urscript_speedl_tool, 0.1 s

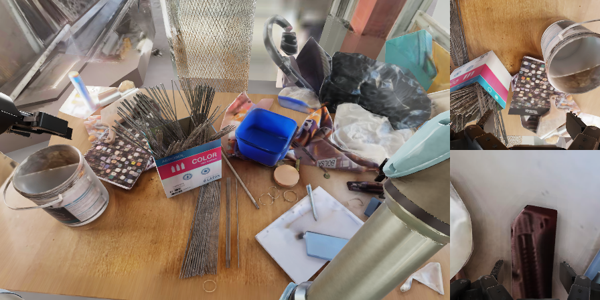R 580 775 449, 0 100 0, -21 0 -98, 70. L -373 366 347, 5 88 47, -100 2 7, 87. Camera 789, 0 77 63, 100 0 0

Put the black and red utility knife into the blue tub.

speedl(in_tool([0.000, 0.001, -0.004, 0.00, 0.00, -0.03]), a=5) # right
rq_move(169) # right
speedl(in_tool([0.000, 0.000, 0.000, 0.00, 0.00, 0.00]), a=5) # left
rq_move(1) # left
